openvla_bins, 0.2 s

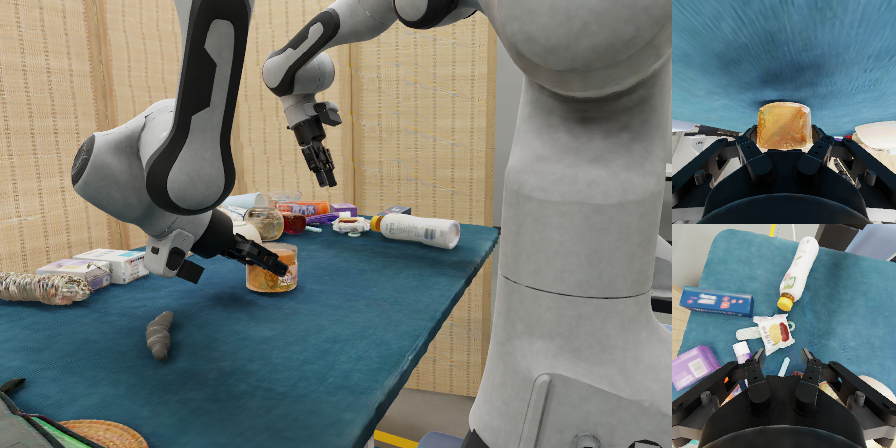R -22 -109 1267, 34 94 -5, -34 7 -94, 56. L -117 69 831, 59 45 67, -70 -12 70, 77. Camera 270, 0 -98 -20

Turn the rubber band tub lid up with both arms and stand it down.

126 124 152 152 98 115 168 128 129 129 128 128 128 198
